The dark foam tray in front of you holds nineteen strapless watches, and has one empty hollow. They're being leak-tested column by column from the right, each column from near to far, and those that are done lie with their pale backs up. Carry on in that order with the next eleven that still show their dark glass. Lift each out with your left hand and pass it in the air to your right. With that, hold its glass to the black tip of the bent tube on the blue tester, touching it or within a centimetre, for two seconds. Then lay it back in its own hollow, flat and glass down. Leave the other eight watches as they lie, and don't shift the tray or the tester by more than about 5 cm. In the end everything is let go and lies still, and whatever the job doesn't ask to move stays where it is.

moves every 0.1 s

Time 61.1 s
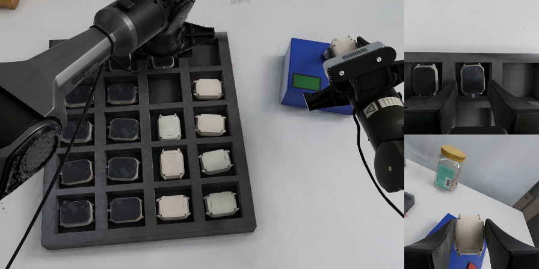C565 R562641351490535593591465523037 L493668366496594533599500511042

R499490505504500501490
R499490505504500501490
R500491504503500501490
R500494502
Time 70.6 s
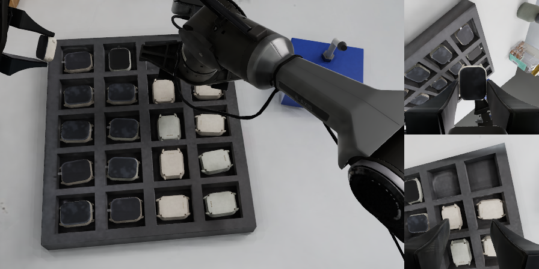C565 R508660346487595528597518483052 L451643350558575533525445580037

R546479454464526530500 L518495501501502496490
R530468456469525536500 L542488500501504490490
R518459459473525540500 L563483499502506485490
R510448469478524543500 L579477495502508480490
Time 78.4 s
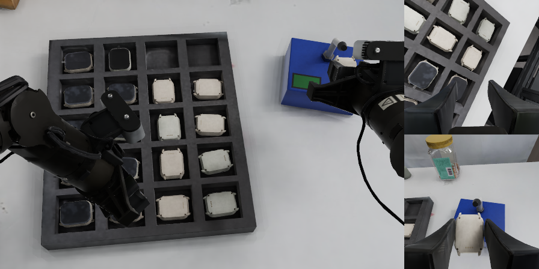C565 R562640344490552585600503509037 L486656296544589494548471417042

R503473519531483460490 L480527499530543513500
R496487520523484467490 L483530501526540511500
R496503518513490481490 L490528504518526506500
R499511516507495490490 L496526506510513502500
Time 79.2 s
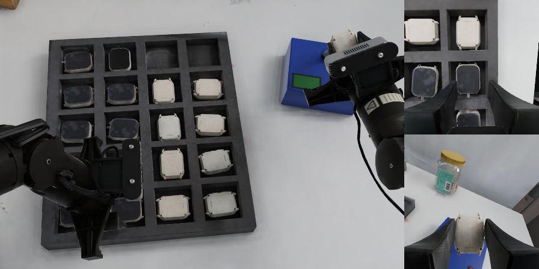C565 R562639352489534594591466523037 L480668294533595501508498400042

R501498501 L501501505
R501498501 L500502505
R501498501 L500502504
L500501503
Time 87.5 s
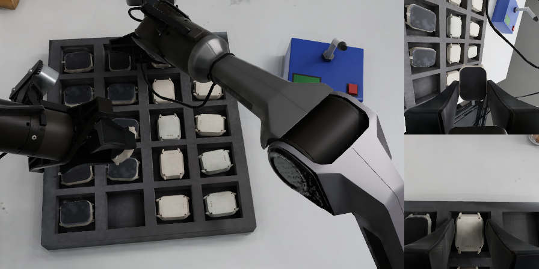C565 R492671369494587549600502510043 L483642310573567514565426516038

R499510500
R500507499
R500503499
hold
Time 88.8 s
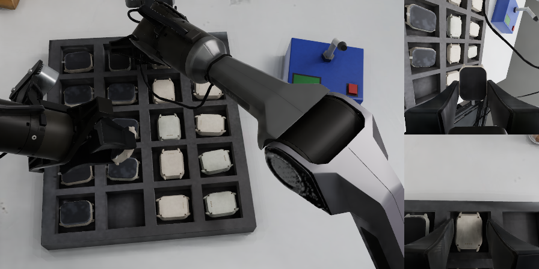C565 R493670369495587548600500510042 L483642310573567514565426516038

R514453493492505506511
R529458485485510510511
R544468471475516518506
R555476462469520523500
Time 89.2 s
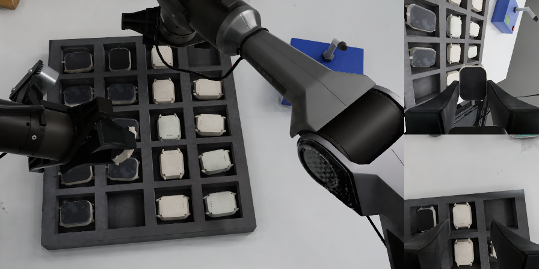C565 R501657364488593534599514496052 L483642310573567514565426516038

R552478454467521529500
R542475449467522534500
R530466449471522538500 L506495506498498497490
R521459451474523540500 L511491511495495495490
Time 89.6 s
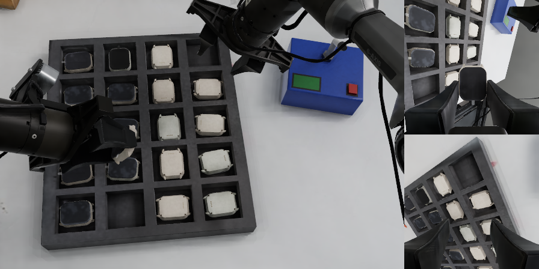C565 R516650348460591509582540460052 L483641311574566515564425517037

R514452459478524542500 L526480525486488488490
R511447465481525543500 L538473537478482482490
R509443474486527544500 L550467544470479476490
R510440481489529545500 L555464547466478472490
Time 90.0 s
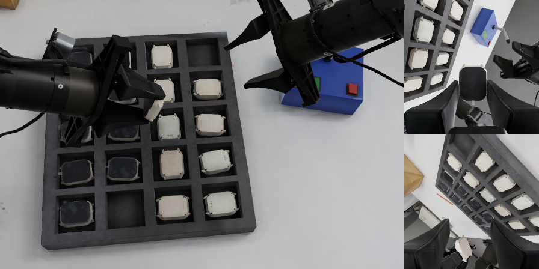C565 R521635337426566511540557428052 L495632324583553517541421545037

R505447492493528541500 L554465545465480472490
R500455502496527537500 L552467543465483472490
R491472509500517523500 L540476531472488479490
R486486513502509512500 L530484520478493484490
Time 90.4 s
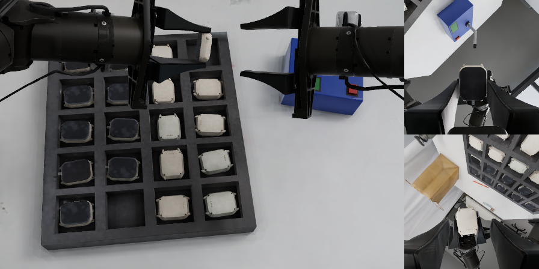C565 R520624336413540530499559419052 L510622338592534520508434575037

R489492510503503505500 L517493509487497492490
R492495504502501503500 L510498502493499496490
R496496503 L506501499497500499490
R498497503 L505502498
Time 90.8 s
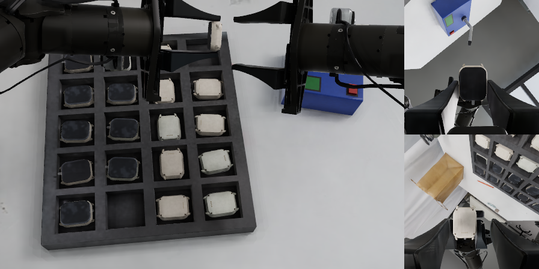C565 R518623338414538533497560420052 L512621340593531521503439579038

R499497502 L504502498
R499496502 L503502499
R499497501 L503502499
R498498500 L502502500
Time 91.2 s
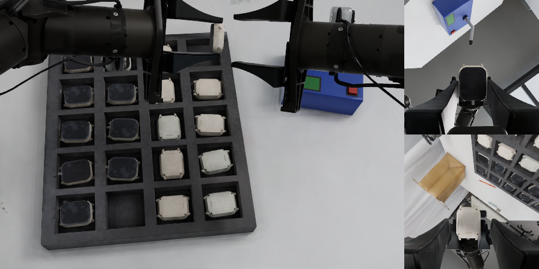C565 R517623338413537533495561421052 L513621340593531520503440580038

R499499499
hold
hold
hold
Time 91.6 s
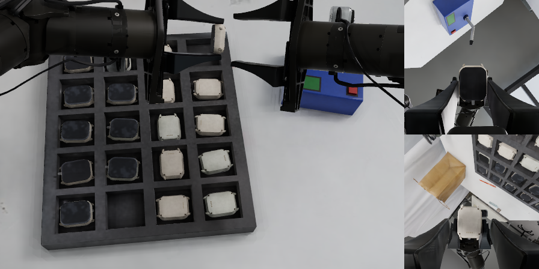C565 R517622338413537533495561421052 L513621339593531520503440580038

R492504503
R484509508499499500500
R483509509
R487505510
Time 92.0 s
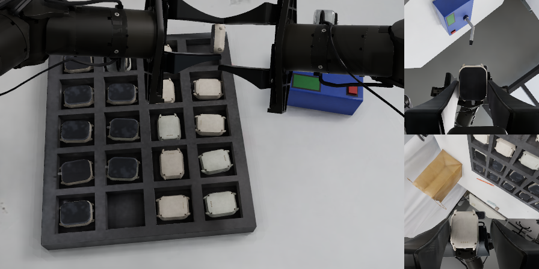C565 R513625339412537530497559419052 L513621340593531520503440580038

R494501509
R498499507
R500499506
R501498505
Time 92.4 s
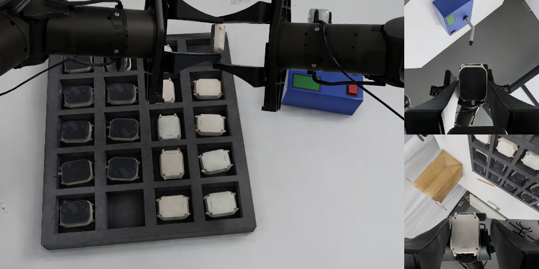C565 R512626340412537531497559419052 L513622340593531520503440580038

R501498505
R501498504
R500499503500501500495
R500499501500500500495
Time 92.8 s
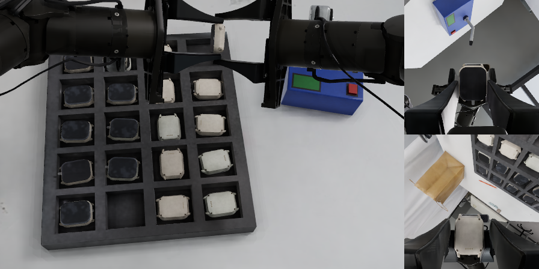C565 R512626341413537532496560420049 L513622340593531520503440580038

hold
hold
hold
hold
R500501500499500500480
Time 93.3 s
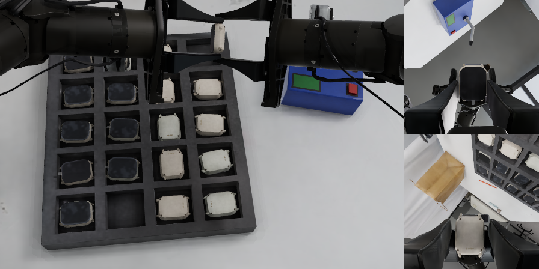C565 R512625341413537532496560420043 L513621340593531520503440580038

R500501500499500500480
R500501499500500500490
R500500499500500500492
R500500500500500500492
R500500500500500500492
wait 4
L500500499500501500514
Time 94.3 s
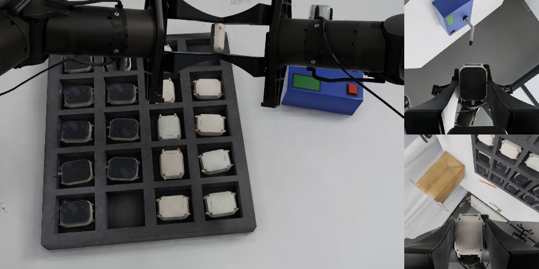C565 R512625341413537532496560420037 L513621340593531520503440580040

L500500499500501500513
R507498497 L492497498500500500508
R513495495 L484496497
R525502488505498492490 L476500490506504504500
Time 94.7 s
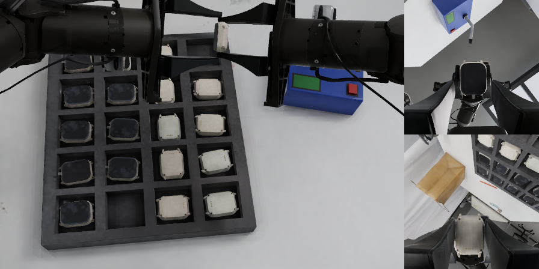C565 R514625341413537533495560420037 L511620339593530519503440580049

R535509482511496484490 L469506484512508509500
R540525481519493471490 L471520476524516517500
R542537483525490462490 L476531471533522523500
R544542489529489457490 L479538470538527526492
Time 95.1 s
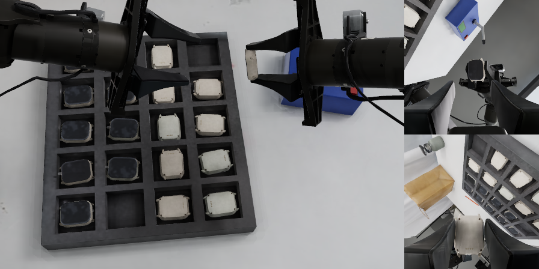C565 R526633335424555535522572434037 L504625332590542512528424558048

R546541494531487455490 L480540471539530527492
R546534499532485454490 L479540473539532526500
R545528501532483454490 L478540474539534525500
R543519504531481454490 L476539478538536523500
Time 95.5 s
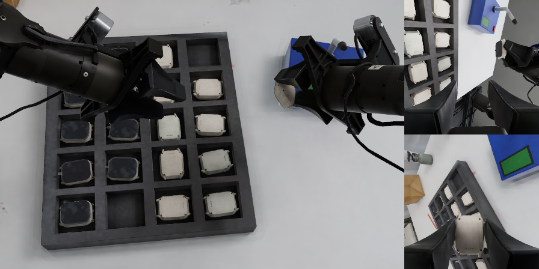C565 R541645335449573546565567465037 L498637323578563503562422506042

R542513506531480455490 L475537482538537523500
R540504510532480455490 L474535485536539522500
R538498513533481455490 L473533487535540521500
R538482519538492460490 L472532490534542520500
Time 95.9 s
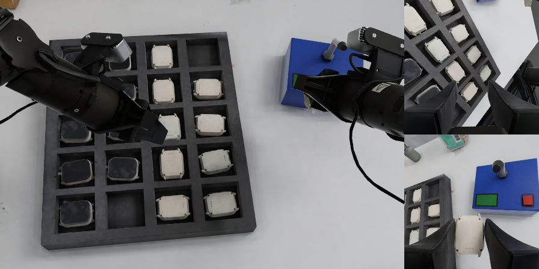C565 R554648338474573563594534499037 L491647316562579498567446449042

R540469523543502466490 L472531492533543520500
R528462523545495464490 L472530494531545519500
R517460520542486456490 L472529496529546519500
R504471520532483460490 L474530498526544517500
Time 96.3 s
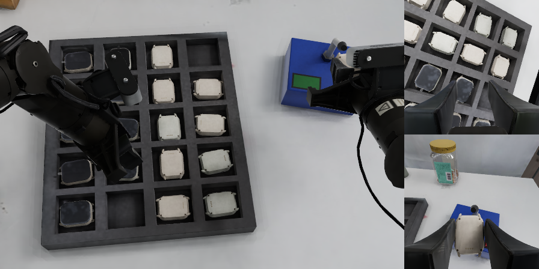C565 R563639345492546589599491514037 L483657313544590498536481409042

R496484521524484467490 L477533499524541516500
R496499519514490480490 L484532500515527510500
R499507517508494490490 L490531501508514506500
R502505511504498495490 L494521501503504503500
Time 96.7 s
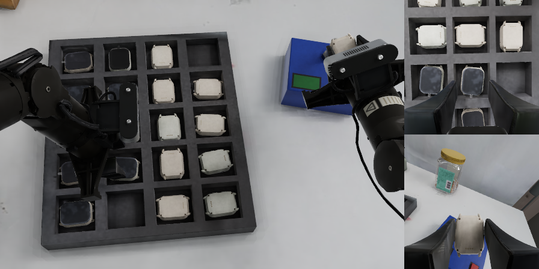C565 R561640351490535593592467522037 L479666312534594501508499400042

R501500506503499498490 L496513501
R501495503503499499490 L498507500
R501493503504500499490 L498505500
R501493503504500499490 L498505499
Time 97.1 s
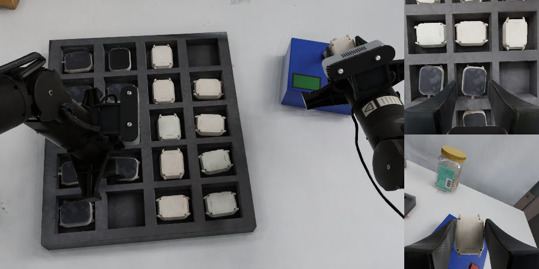C565 R561640352490535593592467523037 L479667312534594502507500400042

R500494502503500499490 L497505499
R500495502 L498504499
R500497501 L499502499
R500498501 L499501500
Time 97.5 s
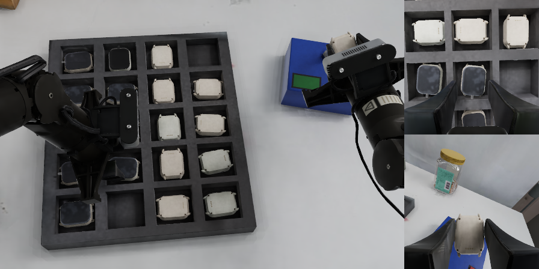C565 R562639352490534594591466522037 L478668312533594502508500400042

hold
hold
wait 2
L500502500
L500504499
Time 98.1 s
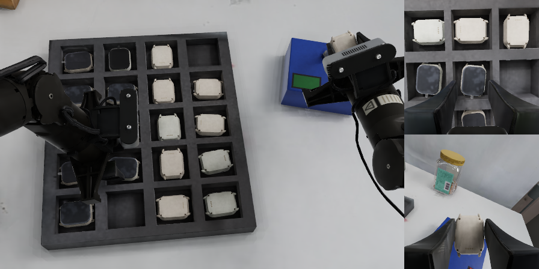C565 R562639352490533594591466522037 L478668312533594502508500400042

L500505499
L501505499
L502505500
L502505500
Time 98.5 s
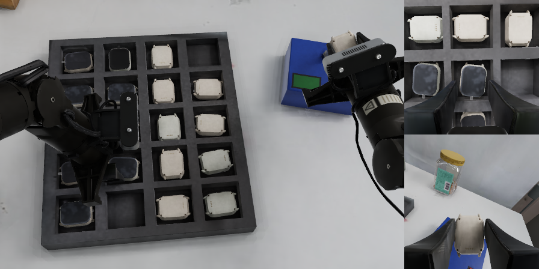C565 R562639352490533594591466522037 L478670312533594502508500400042

L501505500
L501504500
L501504500
L501505500
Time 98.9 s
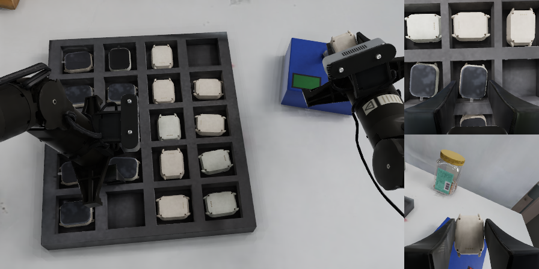C565 R562639352490533594591466522037 L478672312533594502508500400042

L501505500
L501505500
L501502500
hold
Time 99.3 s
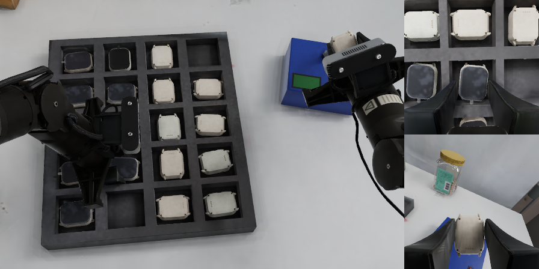C565 R562639352490533594591466522037 L478673312533594502508500400042

hold
hold
L501500500500500500487
L501500500500500500487
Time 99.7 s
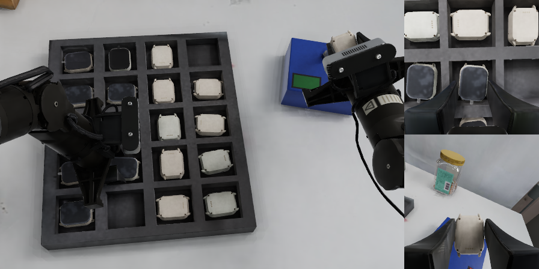C565 R562639352490533594591466522037 L478673312533594502508499400039

L501500500500500500491
L500500500500500500491
L500500500500500500491
L500492500
L500484500
L501470500
L501458502
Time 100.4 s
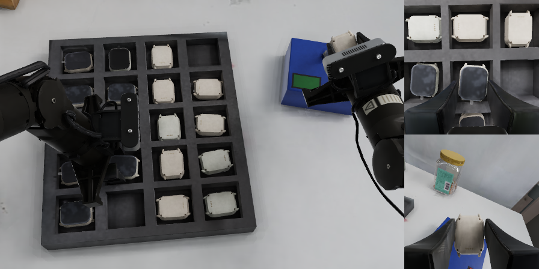C565 R562639352490533594591466522037 L478669312533594502508499400039

R499495495 L504454506498491496490
R499491491 L507456510494481494490
R486486484497497505490 L512462516488467489490
R472484478494494509490 L515465521484458485490
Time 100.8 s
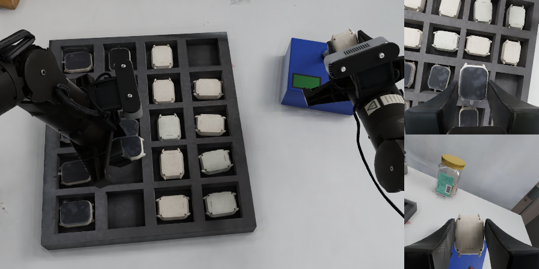C565 R559635350488533594592468523037 L482657315539592503530490405038

R449492476487488515490 L517467525481453483490
R432498478481485520490 L517469527479451481490
R423506477477483517490 L516470529476452481490
R420510474476481510490 L515471530475453480490
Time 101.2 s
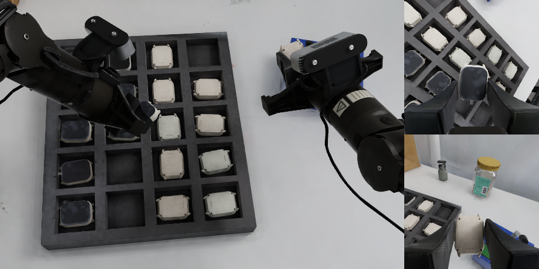C565 R537634343466546582590492542037 L487648324554584508569461439038

R422515467476479500490 L514469532474455479490
R425520462477477493490 L512467532473456478490
R429524454475479491490 L510466531473460478490
R433525449474481490490 L508466530474463478490
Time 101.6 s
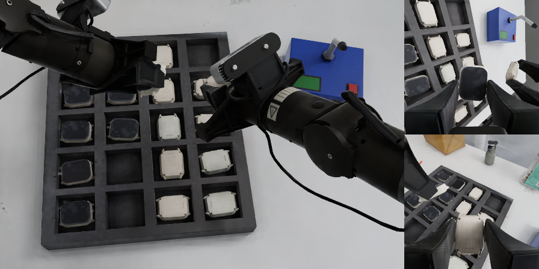C565 R510639331450565557577503564037 L491639335567573515575434492038

R442527445470492490490 L505472523481473483490
R449529443468502489490 L503478516486481487490
R460529446471516486490 L501485509493490493490
R468529450476524482490 L500490505497496496490
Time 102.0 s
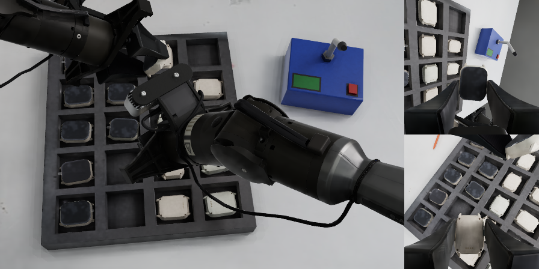C565 R490648312459585532579516559037 L493634340572567519565426518038

R476526459487533482490 L499492504
R482523467496538483490 L499493503
R486525478506539489490 L498493503
R489527487512537494490 L498493503
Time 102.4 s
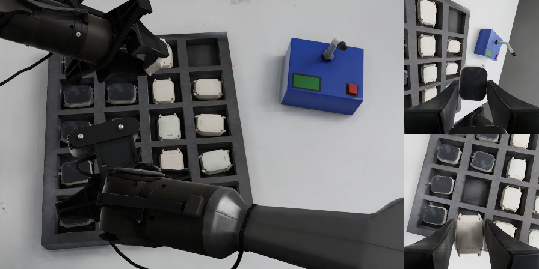C565 R481656299484591537596506526037 L492634340572567519564425519038

R497527497511525496490 L499494502
R503524503507514497490 L500496501
R507513506504506497490 L500498500
R508505506503503498490
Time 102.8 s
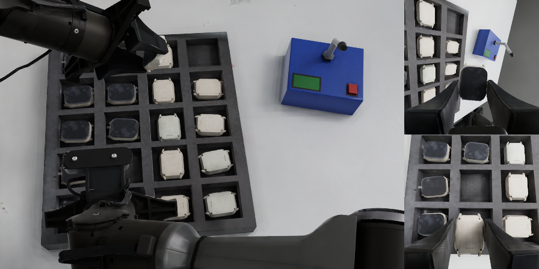C565 R479663297492589545599504510037 L492633340573566519564425518038

R507502505503501498490
R507502504502501497490
R507501503502501497490
R507501503502500497490
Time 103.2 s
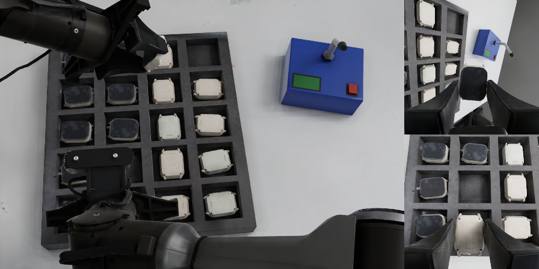C565 R479664298492589546599504510037 L492633340573566519564425518038

R506501503
R505501502
R503500501
R502499501
